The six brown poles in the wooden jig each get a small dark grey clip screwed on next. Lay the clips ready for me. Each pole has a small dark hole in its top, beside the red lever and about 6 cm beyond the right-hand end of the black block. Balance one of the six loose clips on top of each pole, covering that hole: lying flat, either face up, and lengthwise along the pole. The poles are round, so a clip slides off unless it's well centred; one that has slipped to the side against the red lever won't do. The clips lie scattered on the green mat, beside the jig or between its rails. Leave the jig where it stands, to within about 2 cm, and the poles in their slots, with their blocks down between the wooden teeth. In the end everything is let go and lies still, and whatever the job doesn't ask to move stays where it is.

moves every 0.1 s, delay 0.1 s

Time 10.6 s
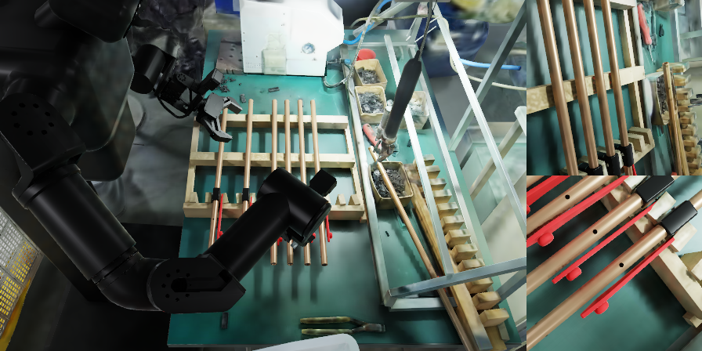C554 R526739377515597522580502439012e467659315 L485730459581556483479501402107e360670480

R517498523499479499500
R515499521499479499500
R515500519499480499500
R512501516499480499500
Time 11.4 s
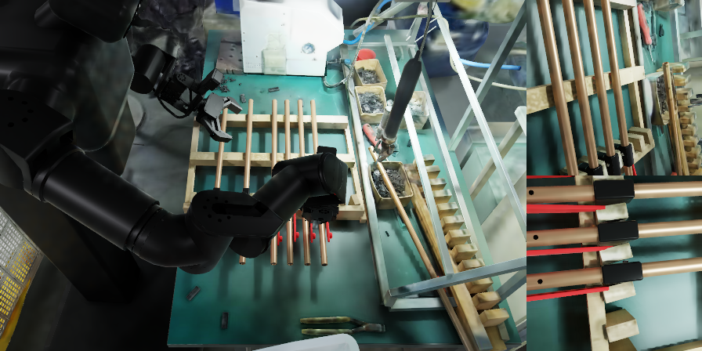C554 R535738391501596526600501493012e479647328 L485730459581556483479501402107e360670480

R508507512499496499500
R506506513
R504506510500498501500
R502506509
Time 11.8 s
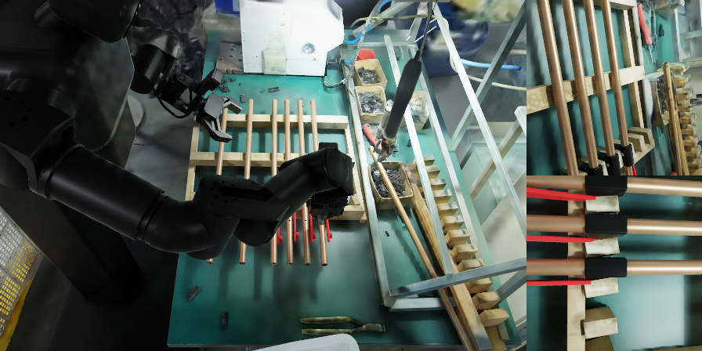C554 R539740395501597526600500497012e481647333 L485730459581556483479501402107e360670480

R501505506e499507507
R499506504
R498507504501499500500
R498508504
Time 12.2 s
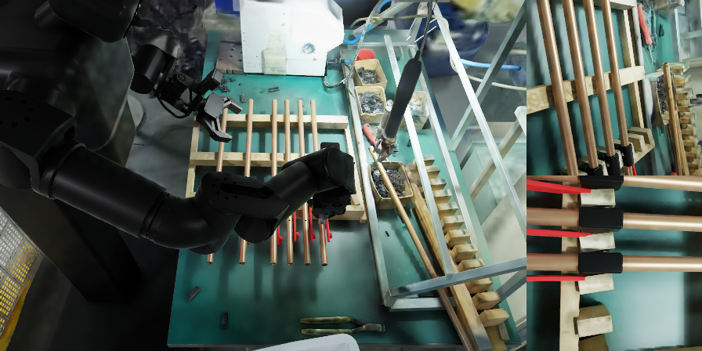C554 R540742396501597526600500497012e481649336 L485730459581556483479501402107e360670480

R498508503
R498506503
R498503503
R498502503
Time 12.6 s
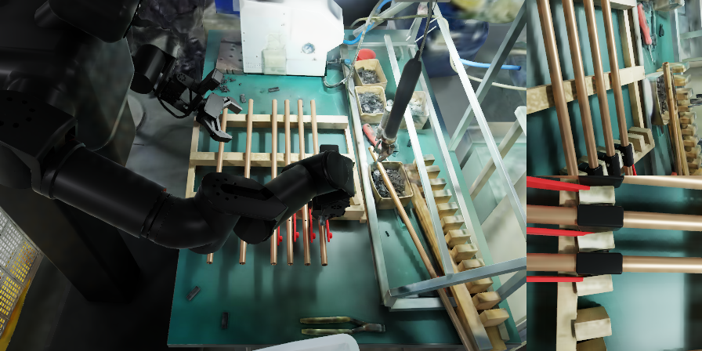C554 R540744396501597526600500498013e480650337 L485730459581556483479501402107e360670480

R498502502
R498502502
R499501501
hold
hold
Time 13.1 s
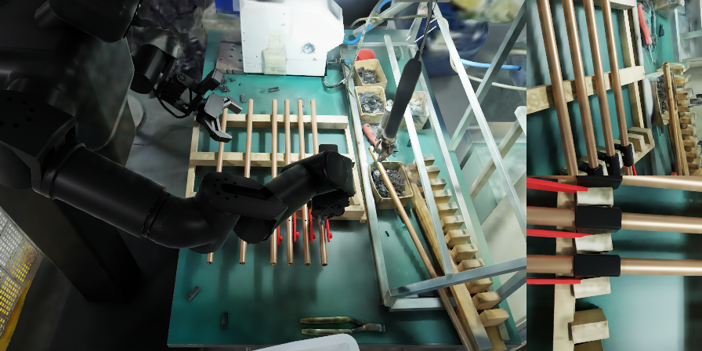C554 R540744396501597526600500498013e480651337 L485730459581556483479501402107e360670480

hold
R500503501
R501506501
R500506500
R500503499
hold
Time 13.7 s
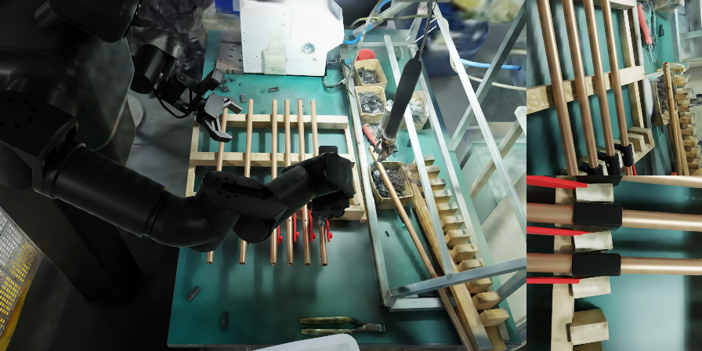C554 R540746396501597526600500498013e480651338 L485730459581556483479501402107e360670480

hold
hold
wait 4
R500500500500499500514
R500500500500499500513
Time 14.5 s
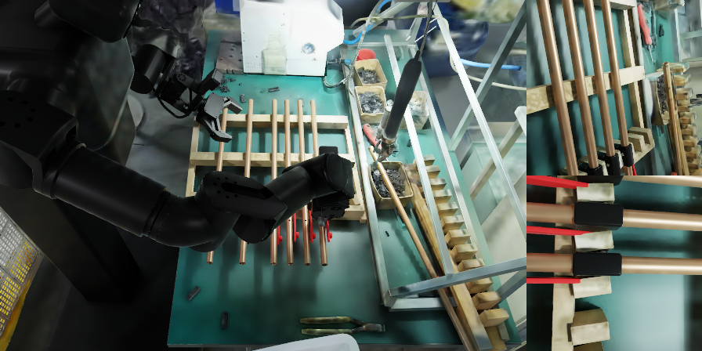C554 R540746397500597526600500499015e480651338 L485730459581556483479501402107e360670480

R500500500500500500510
hold
hold
hold
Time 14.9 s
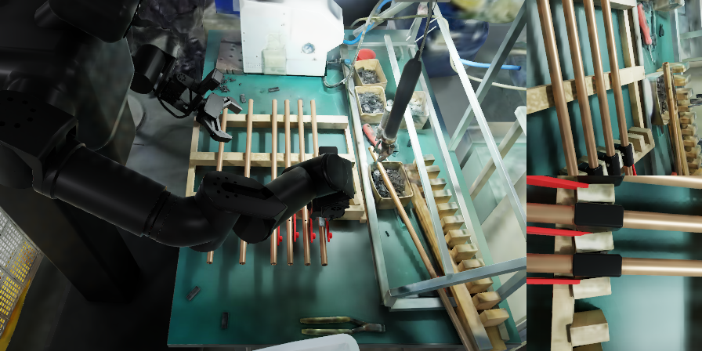C554 R540746396500597526600500499025e480651337 L485730459581556483479501402107e360670480

R500495500500500500505
R500490500500500500505
R495483493
R488480485
R482484478499500500500
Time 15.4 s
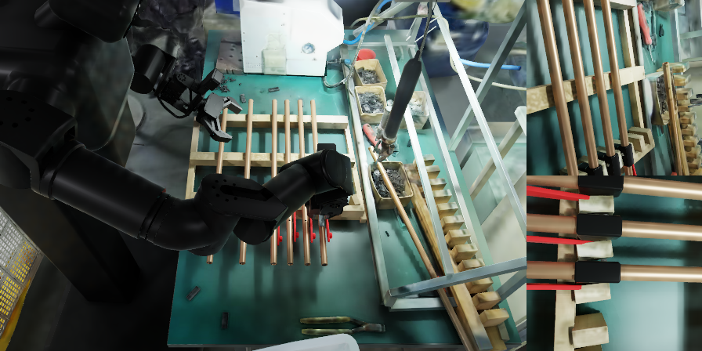C554 R537741394500597526600500499029e480649332 L485730459581556483479501402107e360670480

R479490475
R476495473499500500500
R475499471498501500500
R475500472
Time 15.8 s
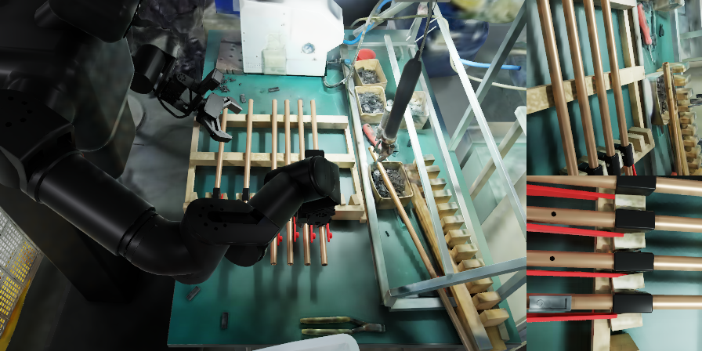C554 R528738384500597524600500499029e476646319 L485730459581556483479501402107e360670480

R475500473498500500500e482501469
R474500472e480502470
R472500475
R474500473499501500500
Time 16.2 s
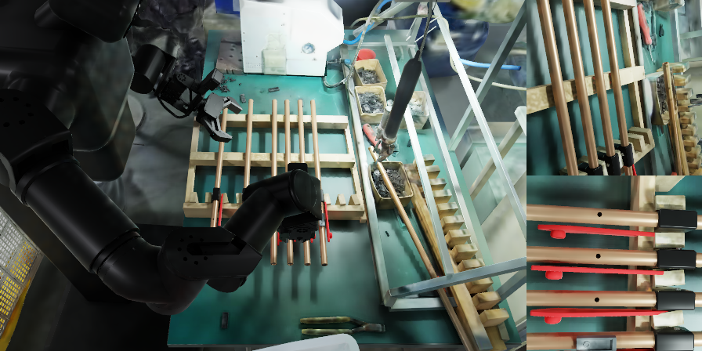C554 R517738374501597523600500499029e469645307 L485730459581556483479501402107e360670480

R474501472
R473501473499501501500
R473501472
R474501472498500500500
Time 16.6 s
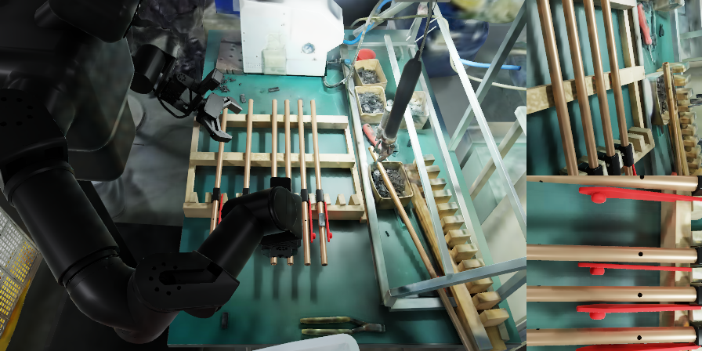C554 R508738363501598521600500497029e461643297 L485730459581556483479501402107e360670480

R473501472
R473500473499500500500
R474500473499501500500
R475500473
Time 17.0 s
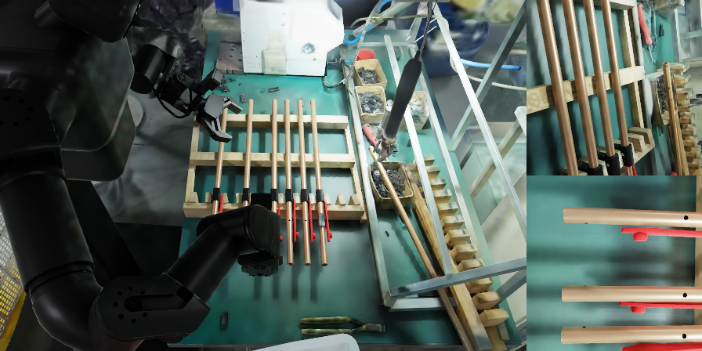C554 R497739352501598519600500497029e451640289 L485730459581556483479501402107e360670480

R474500474499500501500e470497482
R474500473498501501500e469497484
R472502475
R474507474498501500500
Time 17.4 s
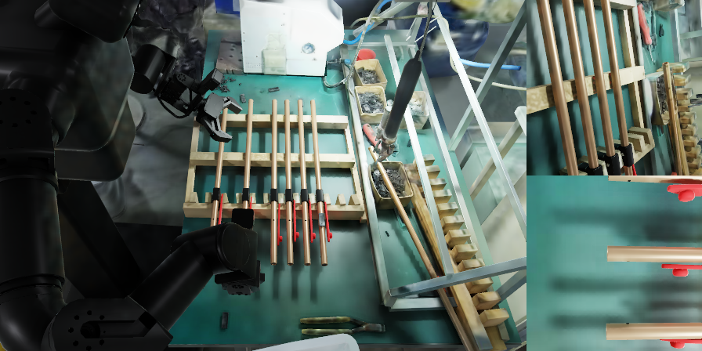C554 R488739342501599517600499497029e440639283 L485730459581556483479501402107e360670480

R475512477
R483509486
R488512491
R492515493499500500500
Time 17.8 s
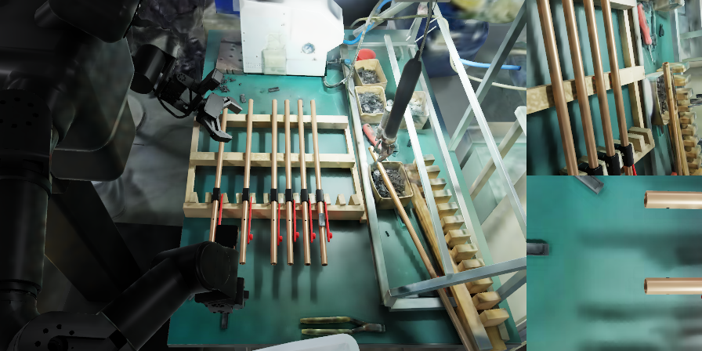C554 R481742336502599516600499496029e434638280 L485730459581556483479501402107e360670480

R491516492
R493513495
R495509497
R497508498
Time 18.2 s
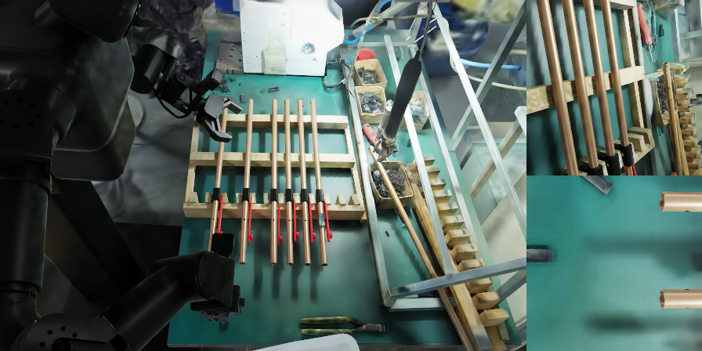C554 R479748333501599514600499496029e433639280 L485730459581556483479501402107e360670480

R499508499
R498508500
R498508500499500501500
R498508500
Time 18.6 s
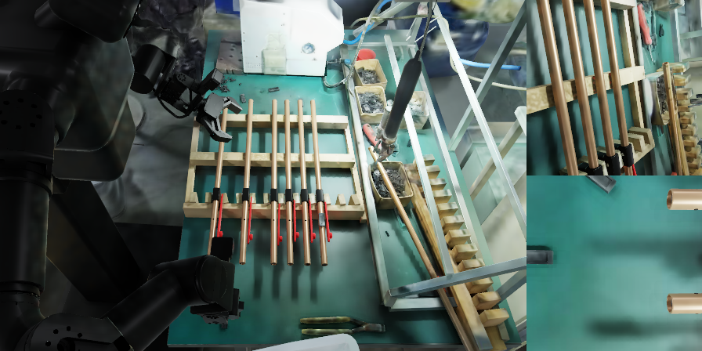C554 R479750333501599514600500496029e434640280 L485730459581556483479501402107e360670480

R499507499
R498504499
R498501500
R499501501
